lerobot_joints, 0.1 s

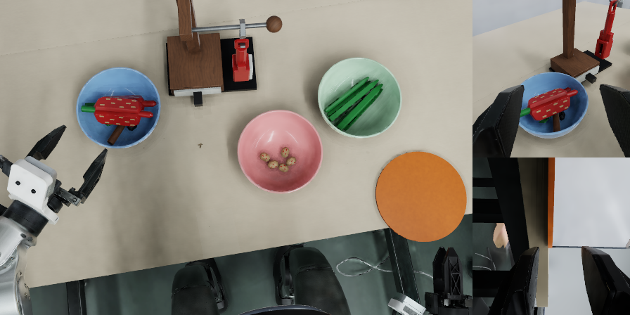R joints 22 -64 58 2 -10 16 -91, 102 -307 9, 98 -18 0, 0 0 100, 34. L joints -2 59 28 -16 -49 29 -40, 312 216 161, 79 -57 -23, -59 -80 -6, 60. Camera 146 27 816, 19 -2 -98, -12 -99 0
{"right_j1.pos": 22.5, "right_j2.pos": -64.3, "right_j3.pos": 58.0, "right_j4.pos": 1.7, "right_j5.pos": -10.0, "right_j6.pos": 15.8, "right_j7.pos": -91.3, "right_grip.pos": 41, "left_j1.pos": -1.7, "left_j2.pos": 59.2, "left_j3.pos": 27.6, "left_j4.pos": -16.2, "left_j5.pos": -49.1, "left_j6.pos": 29.4, "left_j7.pos": -40.2, "left_grip.pos": 73}

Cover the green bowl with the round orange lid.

{"right_j1.pos": 19.3, "right_j2.pos": -64.6, "right_j3.pos": 57.6, "right_j4.pos": 3.0, "right_j5.pos": -8.9, "right_j6.pos": 15.0, "right_j7.pos": -88.2, "right_grip.pos": 42, "left_j1.pos": -1.7, "left_j2.pos": 59.2, "left_j3.pos": 27.6, "left_j4.pos": -16.2, "left_j5.pos": -49.1, "left_j6.pos": 29.4, "left_j7.pos": -40.2, "left_grip.pos": 73}
